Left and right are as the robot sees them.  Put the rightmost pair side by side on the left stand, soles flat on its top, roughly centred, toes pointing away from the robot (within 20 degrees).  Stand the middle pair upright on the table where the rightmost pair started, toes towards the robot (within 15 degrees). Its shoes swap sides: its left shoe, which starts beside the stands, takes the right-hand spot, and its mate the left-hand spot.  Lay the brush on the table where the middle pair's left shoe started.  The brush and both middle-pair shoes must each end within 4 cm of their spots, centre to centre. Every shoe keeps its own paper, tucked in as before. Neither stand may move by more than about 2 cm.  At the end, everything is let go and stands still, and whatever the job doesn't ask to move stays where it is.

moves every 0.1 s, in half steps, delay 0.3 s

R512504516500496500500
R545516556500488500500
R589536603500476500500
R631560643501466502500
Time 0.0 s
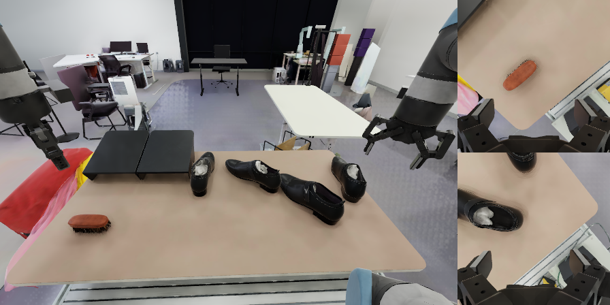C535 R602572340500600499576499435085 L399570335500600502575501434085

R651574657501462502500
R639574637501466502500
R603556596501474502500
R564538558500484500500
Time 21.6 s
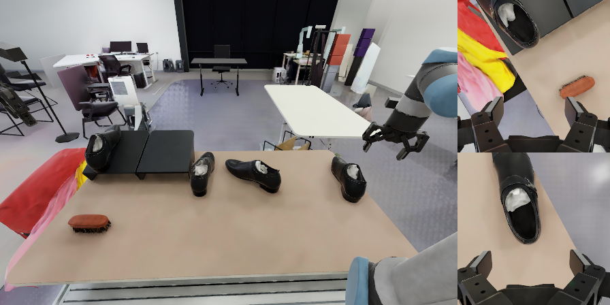C535 R628591371503599510589502455085 L364556362501599515587506452066

R511578546541488484500
R505570538541488484500
R501562529540486482500
R495552518540486482500
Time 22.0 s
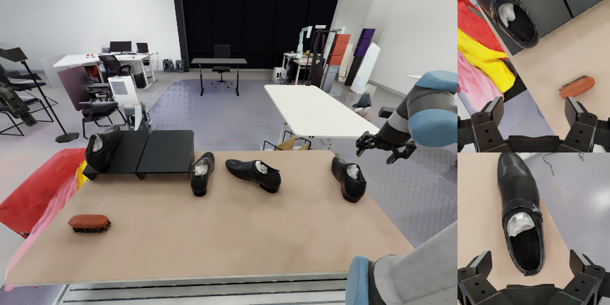C535 R631601379507596526591504459085 L363556362501599515587506452066

R492544511538488481500
R487534502536488482500
R485526496534490483500
R483518493530490485500
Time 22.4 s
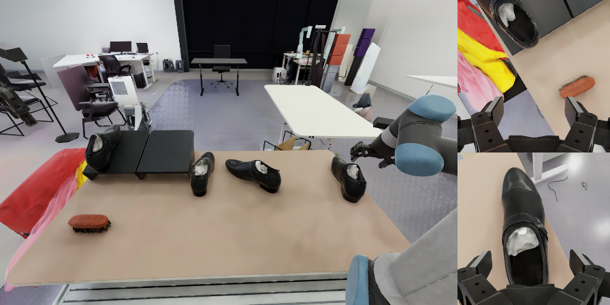C535 R631609383512590542594504465085 L363557362501599515587506452066

R484512490524492486500
R486506489519492488500
R489504492513494491500
R492502493509496496500
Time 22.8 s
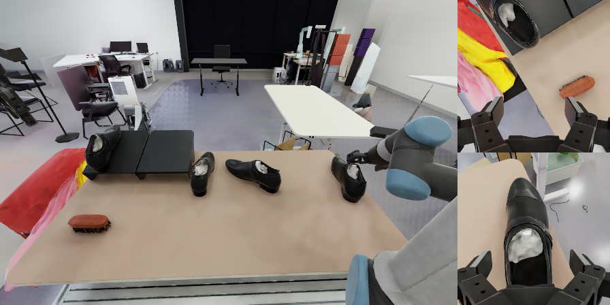C535 R630612383516582555595502470085 L364557362501599515587506451066

R496502496505498497500
hold
hold
hold
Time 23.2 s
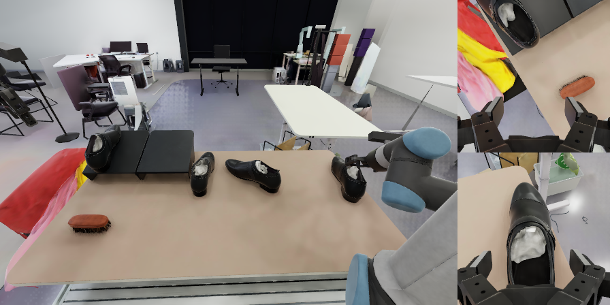C535 R628613382517577561596500472085 L364557362501599515587506451066

hold
hold
hold
hold
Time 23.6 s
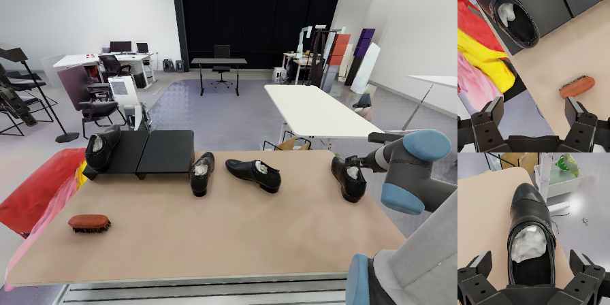C535 R628613382518577562596500472085 L364557362501599515587506451066

R500512500
R500524500
R500534500
R500542500
R500536500
R500538500
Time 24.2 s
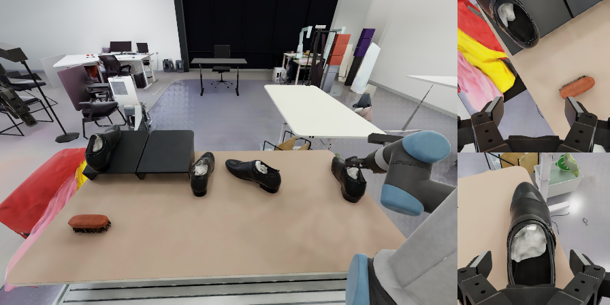C535 R628614382518577562596500472085 L364557362501599515587506451066

R500540500
R500544500
R500546500
R500538500
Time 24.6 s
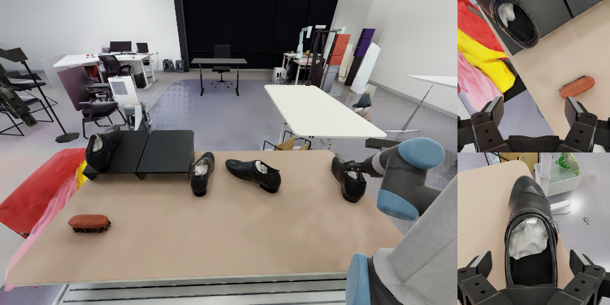C535 R628619382518577562596500472085 L364557362501599515587506451066

R500534500
R500530500
R500520500500500500460
R500510500500500500460
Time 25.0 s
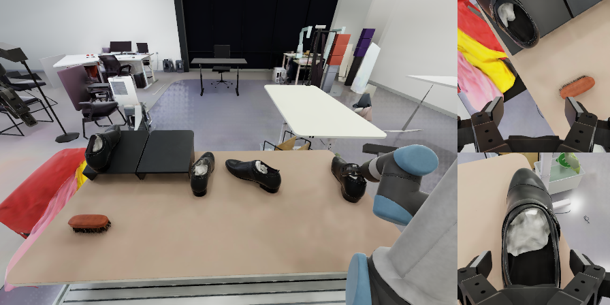C535 R628624382518577562596500472085 L364557362501599515587506451066

R500498500500500500460
R500492500
R500486500500500500460
R500482500500500500460
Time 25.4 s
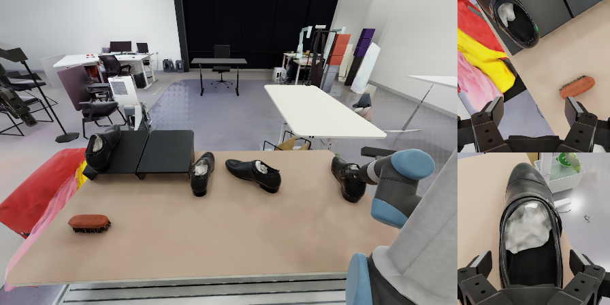C535 R628627382518577562596500472078 L364557362501599515587506451066

R501474502500500500460
R501470502502500499460
R486430507502486495490
R470392512502472490490
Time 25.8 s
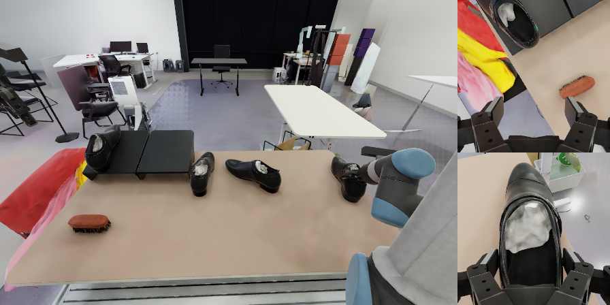C535 R628626381517577561596500472069 L364557362501599515587506451066

R443366519503468487490
R417350526503468487490
R427380520502476490490
R411384524502484495490
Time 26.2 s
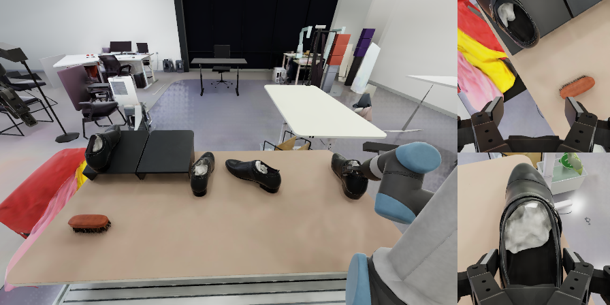C535 R626620382516577562597499477069 L364557362501599515587506451066

R400386527501492497490
R410404525
R424420522
R447444515
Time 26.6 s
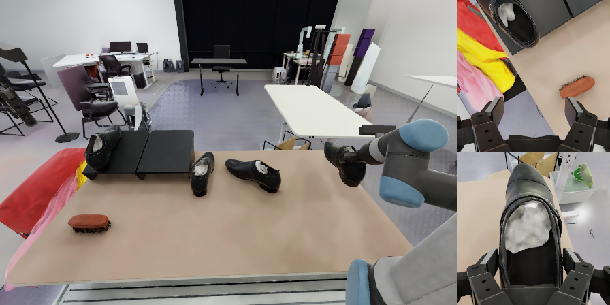C535 R617605384512576564599495488069 L364557362501599515587506451066

R469462509
R483476506
R491484504
R496486504
